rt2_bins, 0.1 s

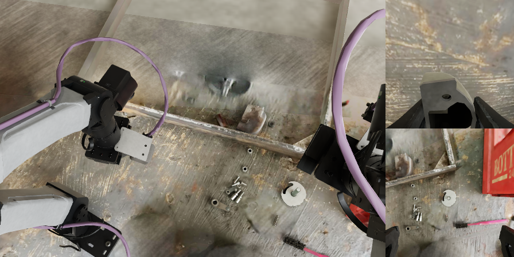R 275 -172 319, 48 2 -88, -1 -100 -2, 90. L 174 240 69, -1 0 -100, -95 -30 1, 39. Camera 23 -50 796, 36 21 -91, 49 -87 0

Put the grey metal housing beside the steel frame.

0 128 128 128 128 128 128 0 125 139 128 128 127 131 255
